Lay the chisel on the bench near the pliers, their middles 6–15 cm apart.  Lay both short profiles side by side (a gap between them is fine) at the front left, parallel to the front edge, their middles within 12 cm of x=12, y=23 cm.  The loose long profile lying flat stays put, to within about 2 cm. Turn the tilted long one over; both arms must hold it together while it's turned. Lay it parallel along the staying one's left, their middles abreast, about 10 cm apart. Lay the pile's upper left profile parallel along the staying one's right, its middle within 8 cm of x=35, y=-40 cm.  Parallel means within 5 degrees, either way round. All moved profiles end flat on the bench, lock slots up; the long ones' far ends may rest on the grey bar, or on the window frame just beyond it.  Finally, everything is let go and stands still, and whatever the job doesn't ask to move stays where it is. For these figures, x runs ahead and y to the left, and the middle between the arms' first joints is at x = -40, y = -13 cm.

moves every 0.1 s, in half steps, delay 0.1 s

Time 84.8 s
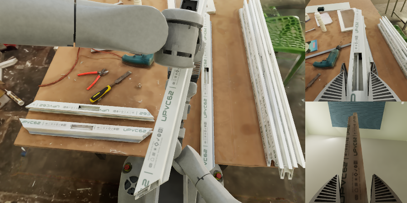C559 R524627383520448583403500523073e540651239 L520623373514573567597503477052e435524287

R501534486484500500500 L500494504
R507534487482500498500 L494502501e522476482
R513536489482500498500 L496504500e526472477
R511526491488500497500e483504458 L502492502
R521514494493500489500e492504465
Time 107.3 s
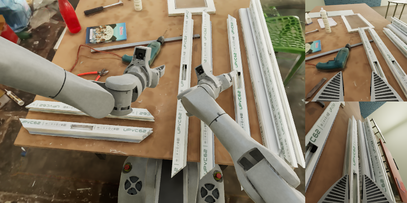C559 R577689399562543566563423491030e549634270 L493658387522560577596500473063e434537296

R521418455519478526521e615560407
R516454464512486515511e570536436
R511500475
R501518488
R499514492
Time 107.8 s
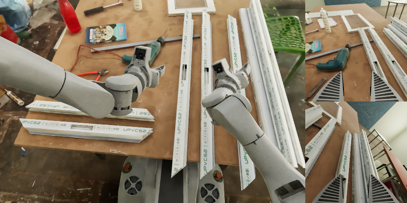C559 R580674394546542578576436490059e569644255 L493658387522560577596500473063e434537296

R499514492
R499510494
R500506496
hold
hold
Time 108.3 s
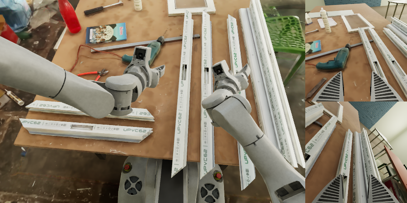C559 R580675393546543578576435491059e569645255 L493658387522560577596500473063e434537296

hold
hold
hold
hold
hold
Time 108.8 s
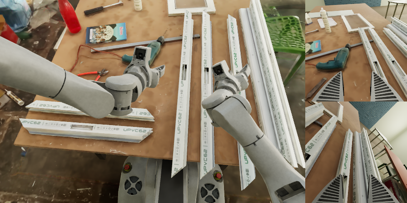C559 R580676392546543578576435491059e569645255 L493658387522560577596500473063e434537296

hold
hold
hold
hold
hold
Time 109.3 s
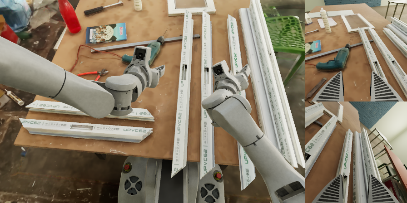C559 R580676392546543578576435491059e569645255 L493658387522560577596500473063e434537296

hold
hold
hold
hold
hold
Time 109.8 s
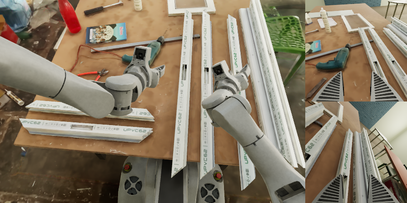C559 R580676392546543578576435491059e569645255 L493658387522560577596500473063e434537296

done
